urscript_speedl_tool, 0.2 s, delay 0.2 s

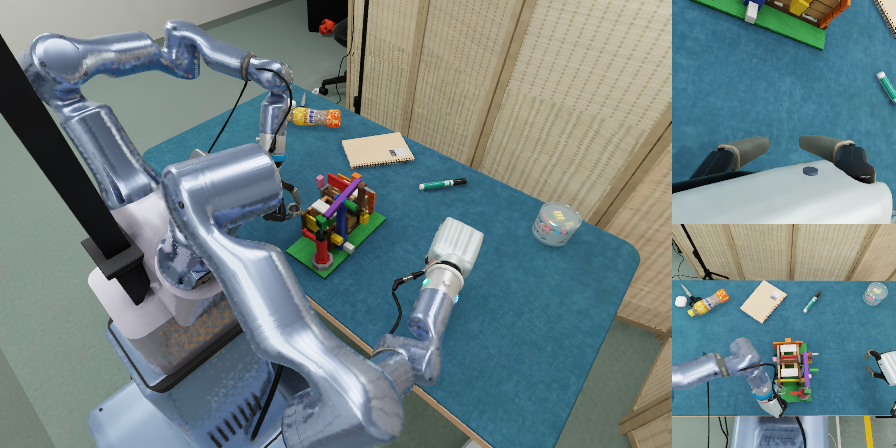R 203 616 506, -16 82 55, 48 -42 77, 26, tips -6 72 133, -4 121 140, -12 86 85, -30 85 81, -49 91 78. L -105 665 663, 65 74 16, -56 61 -56, 29, tips -8 69 135, -6 122 142, 5 86 86, 23 87 81, 41 93 79. Camera 780, 0 73 68, 100 0 0

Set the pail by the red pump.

speedl(in_tool([0.000, 0.000, 0.000, 0.00, 0.00, 0.00]), a=5) # right
rq_move(178) # right
set_thumb([0.000, 0.000, 0.000]) # right
set_index([0.000, 0.000, 0.000]) # right
set_middle([0.000, 0.000, 0.000]) # right
set_ring([0.000, 0.000, 0.000]) # right
set_little([0.000, 0.000, 0.000]) # right
speedl(in_tool([0.016, 0.020, 0.024, 0.02, -0.03, -0.19]), a=5) # left
rq_move(255) # left
set_thumb([0.000, 0.000, 0.000]) # left
set_index([0.000, 0.000, 0.000]) # left
set_middle([0.000, 0.000, 0.000]) # left
set_ring([0.000, 0.000, 0.000]) # left
set_little([0.000, 0.000, 0.000]) # left
